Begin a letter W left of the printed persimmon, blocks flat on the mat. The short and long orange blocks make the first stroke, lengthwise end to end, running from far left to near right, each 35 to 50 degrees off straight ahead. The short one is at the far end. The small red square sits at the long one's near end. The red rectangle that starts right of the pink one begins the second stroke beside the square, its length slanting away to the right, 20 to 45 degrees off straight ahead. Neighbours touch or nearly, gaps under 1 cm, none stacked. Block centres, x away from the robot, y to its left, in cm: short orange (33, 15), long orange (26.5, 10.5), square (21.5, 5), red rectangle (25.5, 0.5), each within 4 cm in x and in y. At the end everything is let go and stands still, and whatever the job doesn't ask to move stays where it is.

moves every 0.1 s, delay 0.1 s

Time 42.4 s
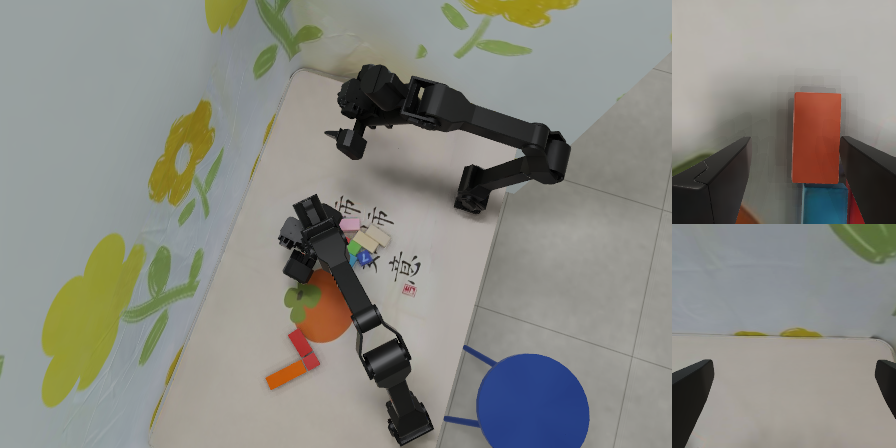C578 R496757364426563524530499595086 L481819310470594516549501587047

L501500502
hold
hold
hold
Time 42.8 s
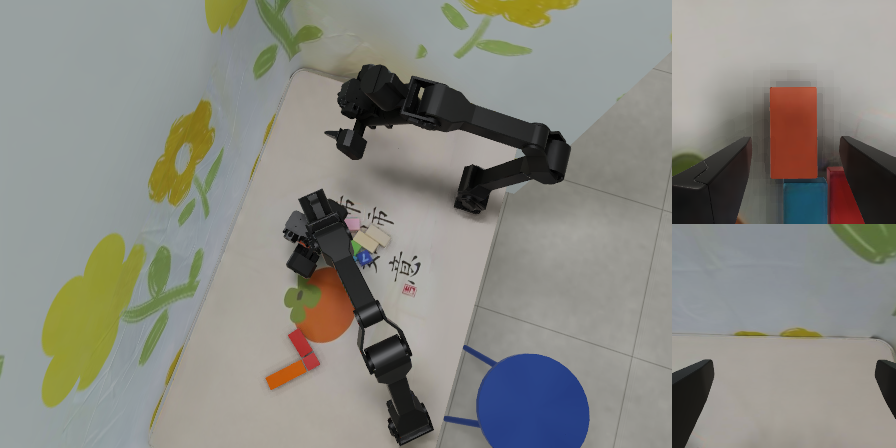C578 R496757364426563524530499595086 L481819311470594515550502587047

hold
L499506502
L497511503501500501500
L497512502
L498513501
L499513500
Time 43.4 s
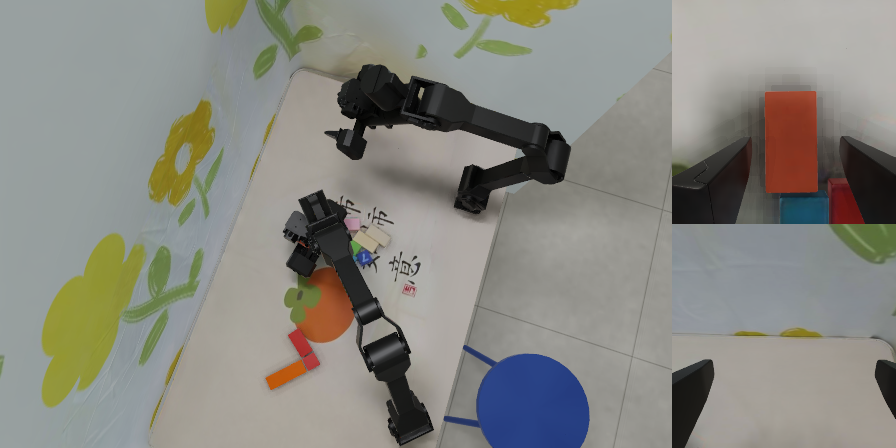C578 R496757364426563524530499595086 L480823312470594516550501587047

L500513500
L501509500
L500506499
L500506499
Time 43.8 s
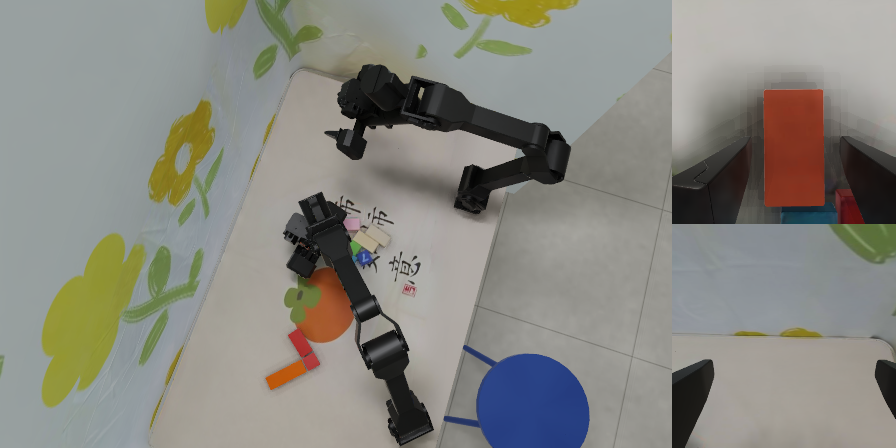C578 R496757364426563524530499595086 L480827312470594516550501587047

L500505499500500500479
L499502500500500500479
L499500500500499500492
hold
